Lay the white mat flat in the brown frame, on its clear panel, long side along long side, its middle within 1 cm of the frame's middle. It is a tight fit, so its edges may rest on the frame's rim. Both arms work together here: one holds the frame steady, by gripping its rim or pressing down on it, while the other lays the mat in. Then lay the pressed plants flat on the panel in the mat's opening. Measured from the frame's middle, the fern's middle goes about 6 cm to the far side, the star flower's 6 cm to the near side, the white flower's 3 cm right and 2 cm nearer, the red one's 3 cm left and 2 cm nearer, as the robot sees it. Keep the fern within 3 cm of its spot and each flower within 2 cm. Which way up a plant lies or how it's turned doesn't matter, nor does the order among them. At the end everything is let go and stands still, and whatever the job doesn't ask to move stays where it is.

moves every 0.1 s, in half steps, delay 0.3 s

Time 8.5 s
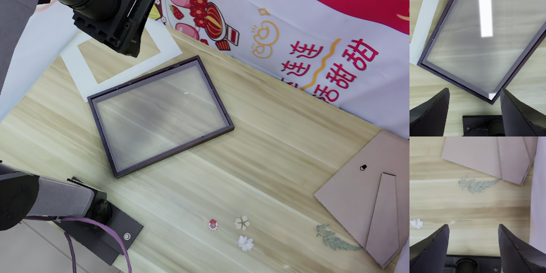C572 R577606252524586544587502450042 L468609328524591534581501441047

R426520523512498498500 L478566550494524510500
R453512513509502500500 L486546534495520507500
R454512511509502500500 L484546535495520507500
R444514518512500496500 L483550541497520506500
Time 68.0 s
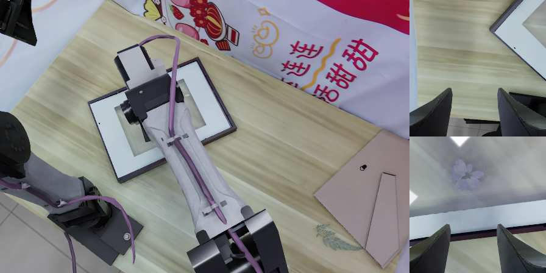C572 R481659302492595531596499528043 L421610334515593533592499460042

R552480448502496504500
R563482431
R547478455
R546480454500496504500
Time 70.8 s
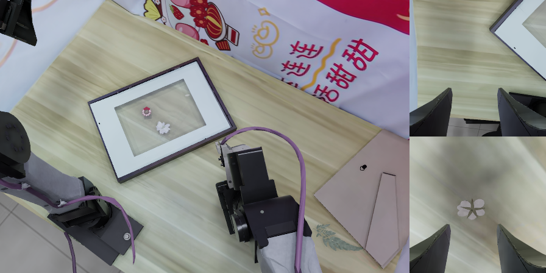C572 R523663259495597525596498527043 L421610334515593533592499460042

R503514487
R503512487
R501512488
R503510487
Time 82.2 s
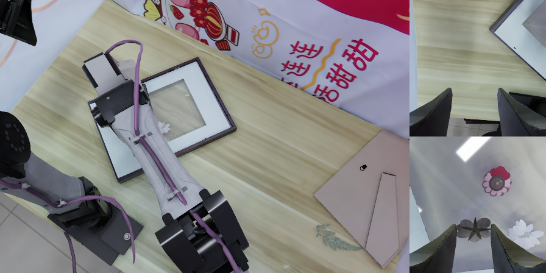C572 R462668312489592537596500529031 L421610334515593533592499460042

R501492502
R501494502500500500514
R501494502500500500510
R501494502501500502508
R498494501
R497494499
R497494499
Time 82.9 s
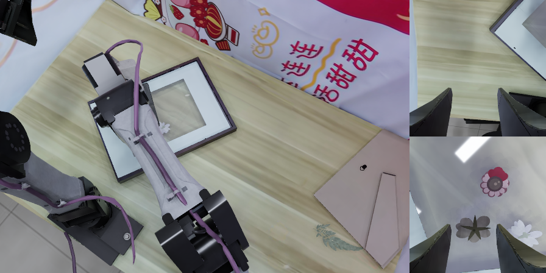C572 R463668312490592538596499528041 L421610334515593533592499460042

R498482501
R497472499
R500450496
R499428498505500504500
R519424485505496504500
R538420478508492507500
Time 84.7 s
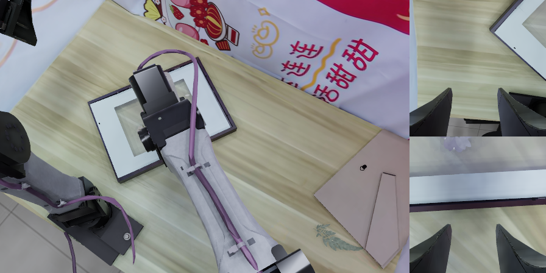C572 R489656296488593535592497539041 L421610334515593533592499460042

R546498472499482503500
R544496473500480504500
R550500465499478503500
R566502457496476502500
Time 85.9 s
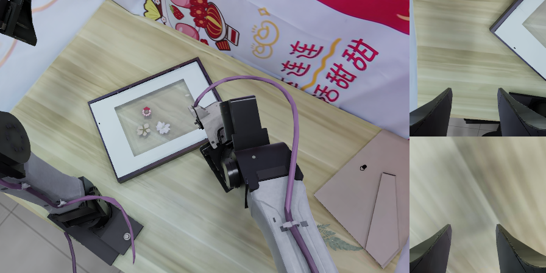C572 R518654280483594531584497555041 L421610334515593533592499460042

R540502468497478504500
R537504467498476505500
R546506463498476505500
R563506452496476505500
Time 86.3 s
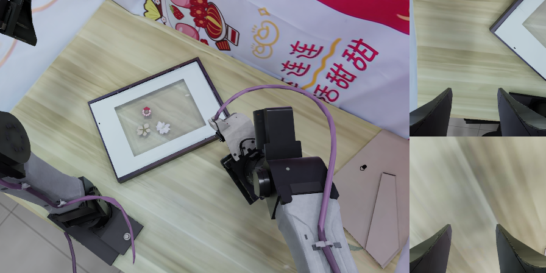C572 R528654274483594528580497560041 L421610334515593533592499460042

R538504469498478505500
R536504470500476504500
R542506465498474505500
R560504455498474505500
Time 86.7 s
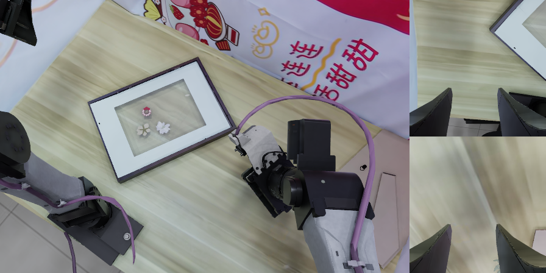C572 R538654268481595526577498564041 L421610334515593533592499460042

R537504472501476506500
R536504474501474506500
R542506467499474507500
R558506461501474506500
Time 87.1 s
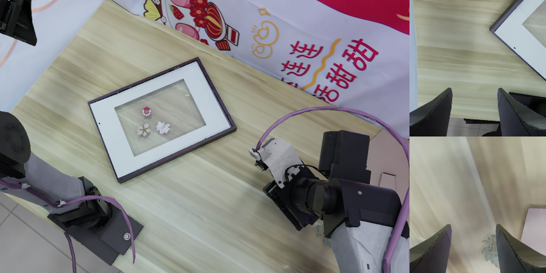C572 R548654263480595523572498569041 L421610334515593533592499460042

R537504476503478505500
R537504476503476505500
R543504471501474506500
R559504465503474505500
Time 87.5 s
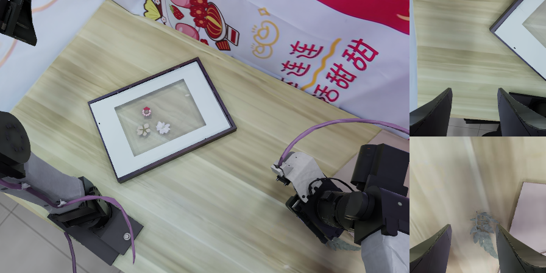C572 R558654257479596521568499573041 L421610334515593533592499460042

R541502483505476504500
R529518496505478506500
R522532502504482507500
R521540501502486508500
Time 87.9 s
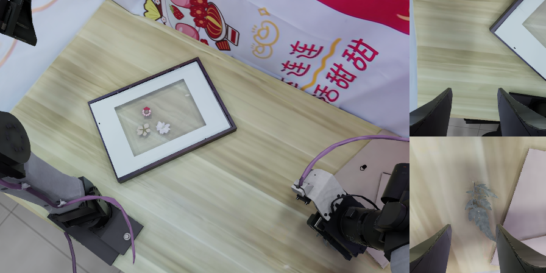C572 R566654250478596518563500578041 L421610334515593533592499460042

R512542498502488508500
R505540493500488509500
R499532494500490509500
R495532498498492510500
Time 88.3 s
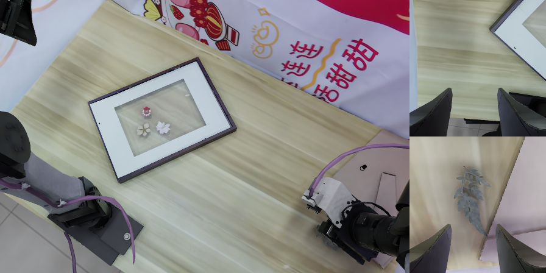C572 R571657249478596518558498581041 L421610334515593533592499460042

R492532502498494510500
R489536501498496510500
R488536499498498510500
R488534499498498510500
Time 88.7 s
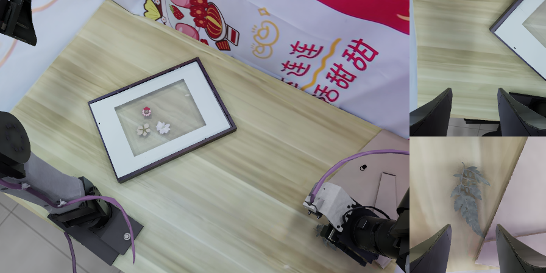C572 R572660248478596517556498583041 L421610334515593533592499460042

R488530499498498510500
R487526497498498510500
R487520497498498510500
R488518499498498510500
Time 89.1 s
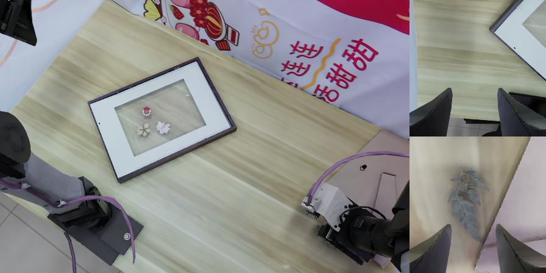C572 R572663248478596518556498583041 L421610334515593533592499460042

R489516501498498510500
R489516501498498510500
R491514500500498509500
R494508501501498506500
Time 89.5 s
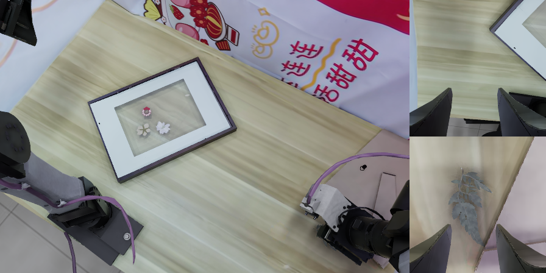C572 R572664248477596517556499583041 L421610334515593533592499460042

R496504502
hold
hold
hold
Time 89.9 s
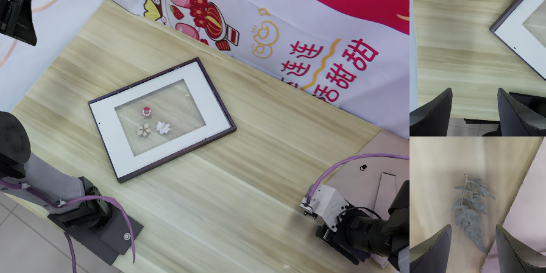C572 R571665248474595516555501583041 L421610334515593533592499460042

hold
hold
R501504497503500505516
R501508497505500509516
R498514496511500517510
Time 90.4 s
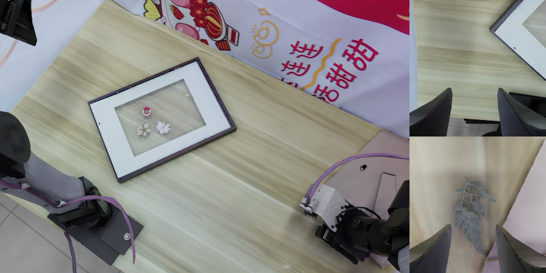C572 R571665248473595517555501583041 L421610334515593533592499460042

R495518498516498521500
R493520499514496518500
R492520502511496512500
R493518504507496510500
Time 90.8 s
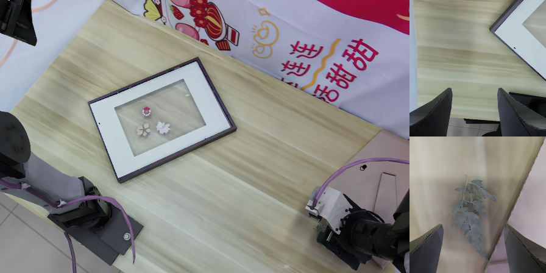C572 R572667247467592521557502582056 L421610334515593533592499460042

R495512503505498506500
R495512503
R496512500
R495516498
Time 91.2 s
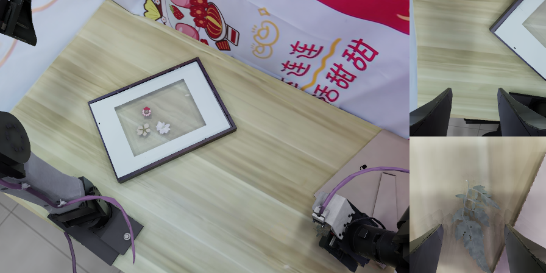C572 R571671247462589524556501583056 L421610334515593533592499460042

R496518497
R496512497
R496506497
R495506496
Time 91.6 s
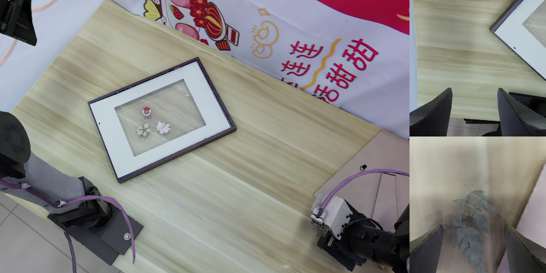C572 R571673247462589525556500583056 L421610334515593533592499460042

R495506496
R495506496
R495506496
R495506496
R495506496
R496506497
R495506496
R495506496
R495506496
R495506496
R495506496496498502460
R496506497496498502460
R497506495496498502460
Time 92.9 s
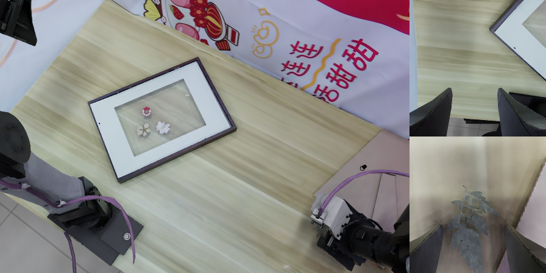C572 R571673248462589526556500583056 L421610334515593533592499460042

R497506495496498500460
R498506496496498500460
R498506496
R497506495
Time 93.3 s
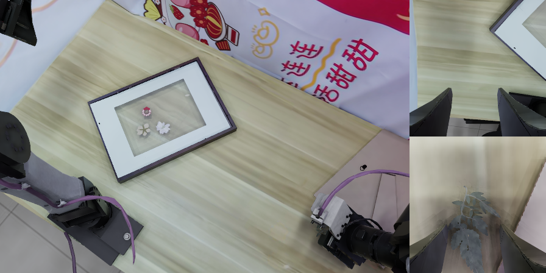C572 R571673248462589526556500583047 L421610334515593533592499460042

R497506495
R497506495
R497506495
R499506494
R499506494
R497506495
R497506495
R497506495
R499506494
R499506494
R497506495
R498500496496500502490
R498496496496502502490
R499496503497514499490
R499494507497524499490
R500494509496540502490
R501494511496550502490
R499492512496554502490
R496492513496554502490
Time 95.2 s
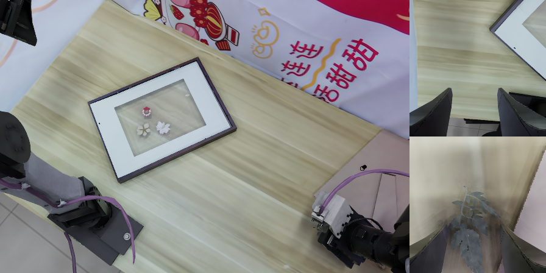C572 R572673249464588529562500578047 L421610334515593533592499460042

R488488506495542503490
R483484498495532503490
R477464487496520502490
R476444481498512501490
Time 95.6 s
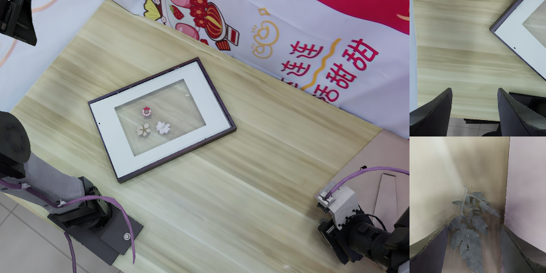C572 R572673251472588537579499561047 L421610334515593533592499460042

R463416499503504496490
R454396519506500495490
R449414549510498493490
R457434569512502492490
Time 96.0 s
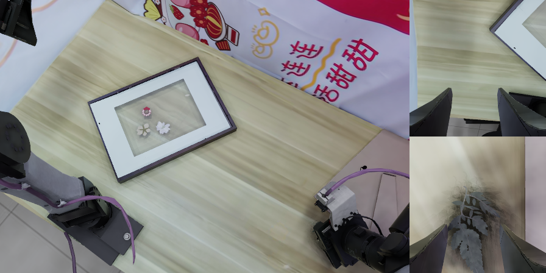C572 R566669247470589535582505556047 L421610334515593533592499460042

R452456572508504494490
R472460559508508494490
R471462562508510494490
R465464568506508495490
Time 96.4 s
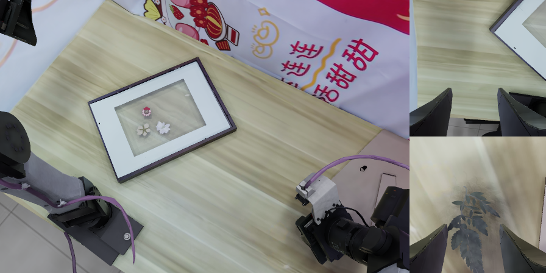C572 R555662253467588534578505562047 L421610334515593533592499460042

R453464579507506496490
R469466561507508496490
R467466562507510496490
R462464569507508496490
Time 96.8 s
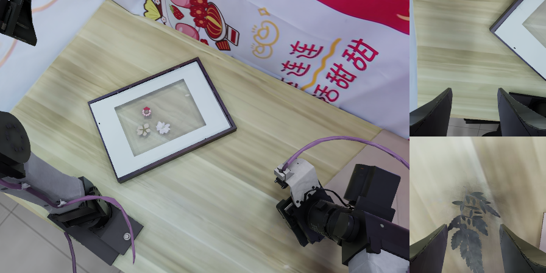C572 R546661261467588534577504564047 L421610334515593533592499460042

R450464582510506497490
R466464565510508497490
R464464566510508497490
R459462573510506497490
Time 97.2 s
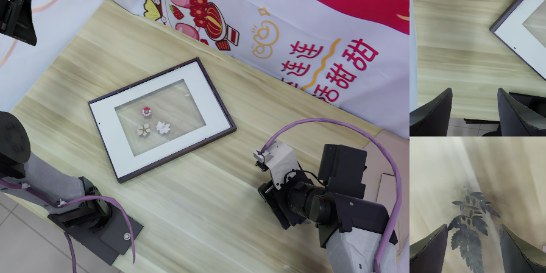C572 R538661269466588533576504565047 L421610334515593533592499460042

R445462585510504497490
R461462568510506497490
R460462570511506499490
R455462575512506498490
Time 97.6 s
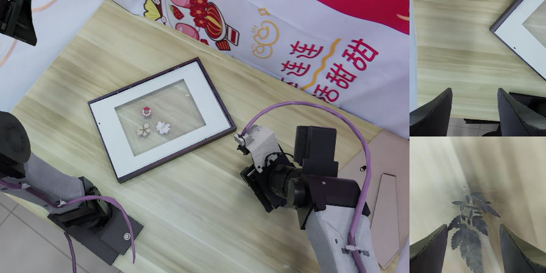C572 R530661277466588532575505566047 L421610334515593533592499460042

R443462586512504498490
R456462568511504499490
R457460569511506499490
R452460577513504500490
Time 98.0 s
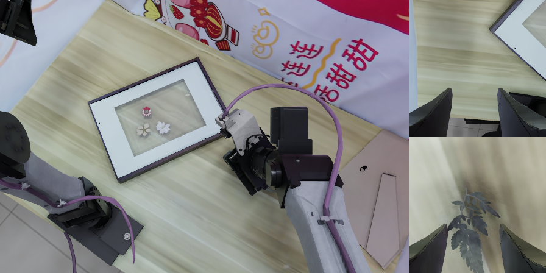C572 R522661285465588532574504568047 L421610334515593533592499460042

R439460586513502500490
R452462568512504501490
R452460568512506501490
R448458574512504501490
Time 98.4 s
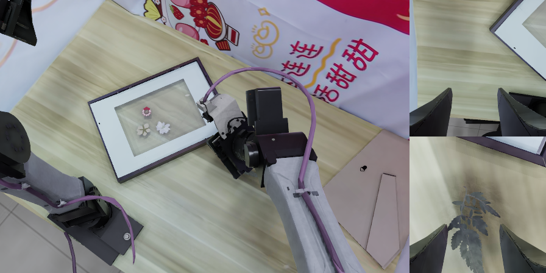C572 R514661293464588532572504569047 L421610334515593533592499460042

R437458582512502501490
R451462562509504500490
R452464559509504500490
R446460566509504500490
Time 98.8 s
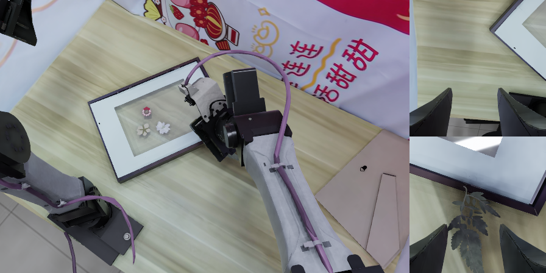C572 R506660303463587533571503570047 L421610334515593533592499460042

R435460579512502501490
R448462561512502501490
R450462560510504502490
R445460564509504500490
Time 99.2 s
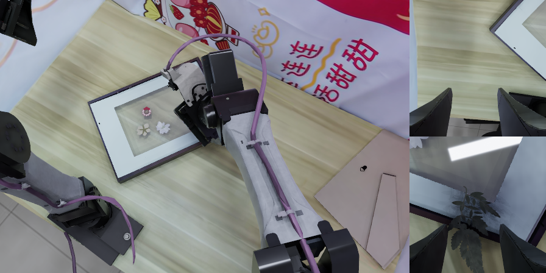C572 R497660311462587533570503572047 L421610334515593533592499460042

R434460577512502501490
R447464559510502502490
R448470556510502502490
R451470557510504502490
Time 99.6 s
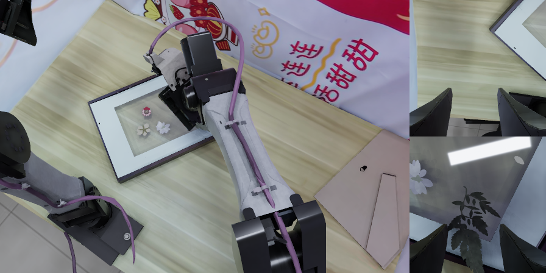C572 R489660319461586532568503573047 L421610334515593533592499460042

R449474558513502503490
R460488541510504502490
R474496527510504502490
R485494519507506501490
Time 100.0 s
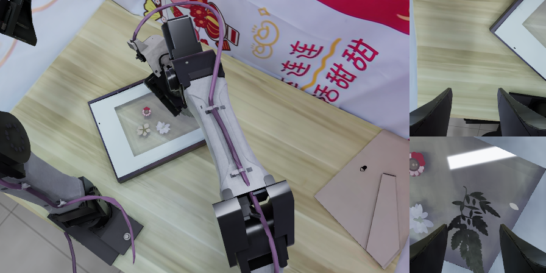C572 R482661327460586532567503574047 L421610334515593533592499460042

R487492518509506500490
R489490514507506501490
R489492510506506499490
R493498504504504498490
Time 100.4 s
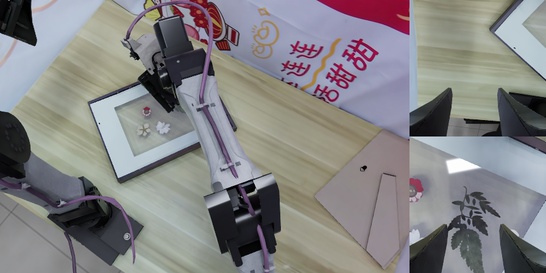C572 R479665330460585533566502575047 L421610334515593533592499460042

R493504504
R493498504
R493498504
R495502503
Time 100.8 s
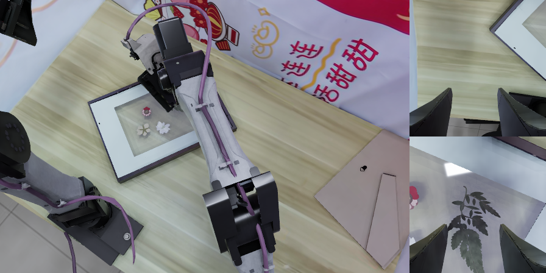C572 R479666331460585534567502575047 L421610334515593533592499460042

R494502501
R494494501
R495492498
R495492498
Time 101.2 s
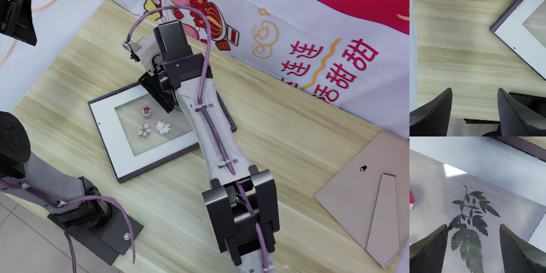C572 R478668331459584535567501575047 L421610334515593533592499460042

R495492498
R495492498
R496492497
R496492497
R496492497
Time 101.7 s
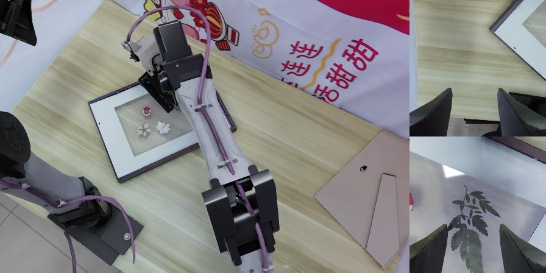C572 R478668331460585535567500574047 L421610334515593533592499460042

R496492497
R496492497
R497492499
R497492499
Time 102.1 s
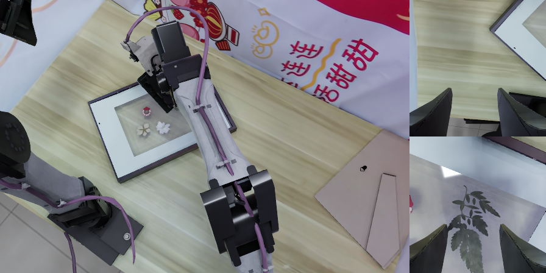C572 R478668331461585536568500573047 L421610334515593533592499460042

R497492499501500502514
R497492499501500502510
R499492498501500502508
R504492503
